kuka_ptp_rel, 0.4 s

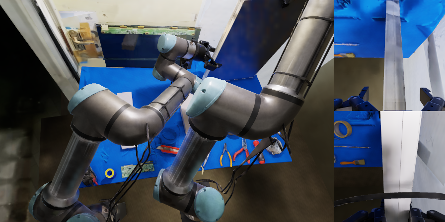R joints 57 -60 28 -73 -111 55, 612 -572 521, 0 -43 -90, 100 -1 0, 33. L joints 46 -40 68 -172 -130 25, 614 -435 212, 0 -89 -45, 100 -1 0, 87. Camera 82 -8 983, 36 -15 -92, -19 -98 9

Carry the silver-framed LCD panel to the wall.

R: PTP_REL {A1 0.04, A2 0.06, A3 -0.22, A4 -0.14, A5 -0.25, A6 0.10}
R: GRIP(72.0)
L: PTP_REL {A1 -0.05, A2 0.13, A3 -0.09, A4 0.05, A5 0.03, A6 -0.05}
L: GRIP(47.6)
